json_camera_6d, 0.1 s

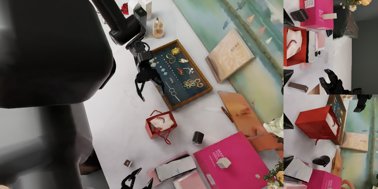R 12 312 720, 57 -53 63, 78 58 -23, 47. L 47 14 767, 30 95 -3, -95 29 -13, 74. Camera 936, 0 -38 -93
{"right": {"position": [0.012, 0.312, 0.720], "rotation": [0.245, -0.620, -0.746, 0.781, 0.581, -0.227], "gripper": 0.047}, "left": {"position": [0.047, 0.014, 0.767], "rotation": [0.113, -0.067, -0.991, -0.948, 0.291, -0.127], "gripper": 0.074}}

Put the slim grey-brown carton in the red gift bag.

{"right": {"position": [-0.039, 0.327, 0.745], "rotation": [0.194, -0.607, -0.771, 0.828, 0.523, -0.204], "gripper": 0.049}, "left": {"position": [0.023, -0.044, 0.794], "rotation": [0.118, -0.061, -0.991, -0.945, 0.300, -0.131], "gripper": 0.076}}
